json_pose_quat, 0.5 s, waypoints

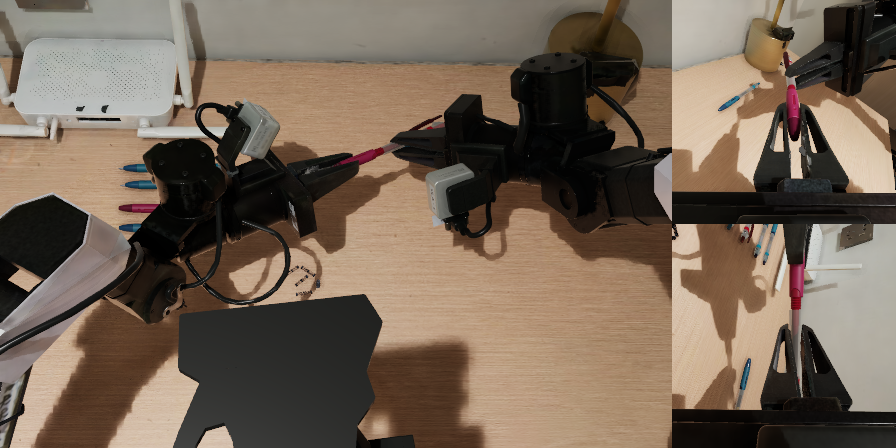R 407 -136 163, 45 78 -44, 56 14 81, 8. L 389 -71 166, 36 -93 -8, -84 -36 40, 10. Camera -11 7 851, 44 -8 -90, -13 -99 3
{"right": {"position": [0.407, -0.136, 0.163], "rotation": [0.024, 0.391, 0.754, 0.527], "gripper": 0.008}, "left": {"position": [0.389, -0.071, 0.166], "rotation": [0.490, 0.680, -0.282, 0.467], "gripper": 0.010}}

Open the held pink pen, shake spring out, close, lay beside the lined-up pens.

{"right": {"position": [0.412, -0.145, 0.161], "rotation": [0.033, 0.402, 0.750, 0.523], "gripper": 0.000}, "left": {"position": [0.389, -0.073, 0.165], "gripper": 0.000}}
